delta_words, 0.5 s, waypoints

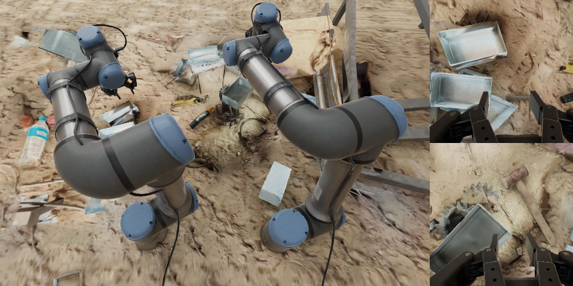R 192 690 824, 5 97 22, 99 -8 13, 38. L -375 705 693, -1 98 19, 90 -8 43, 55. Camera 977, 1 84 54, 100 -1 0

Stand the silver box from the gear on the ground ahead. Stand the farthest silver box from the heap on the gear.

R left 43 down 6 near 72 tipaway 17 cw 37 open 1 L left 51 down 105 away 96 tipnear 11 ccw 17 tipright 4 close 16
